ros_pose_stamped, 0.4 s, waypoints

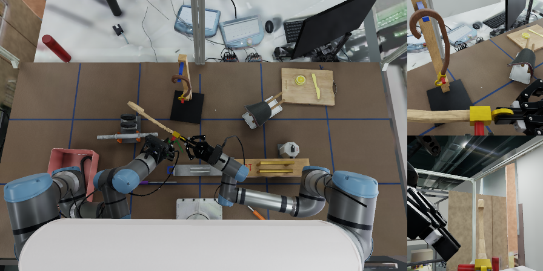R 382 63 408, 50 86 14, 86 -50 0, 7. L 363 120 438, 59 -36 -72, -53 -85 -1, 22. Camera 146 -32 1460, 23 0 -97, -1 -100 0
right_pose: {position: {x: 0.3823, y: 0.0627, z: 0.4078}, orientation: {x: -0.567, y: -0.328, z: -0.656, w: 0.375}}
right_gripper: {position: 0.0067}
left_pose: {position: {x: 0.3628, y: 0.1200, z: 0.4384}, orientation: {x: 0.893, y: -0.256, z: 0.358, w: 0.100}}
left_gripper: {position: 0.0222}

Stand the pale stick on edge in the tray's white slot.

right_pose: {position: {x: 0.3822, y: 0.0627, z: 0.4077}, orientation: {x: -0.568, y: -0.327, z: -0.656, w: 0.375}}
right_gripper: {position: 0.0000}
left_pose: {position: {x: 0.3455, y: 0.1875, z: 0.5026}, orientation: {x: 0.857, y: -0.427, z: 0.274, w: 0.086}}
left_gripper: {position: 0.0216}
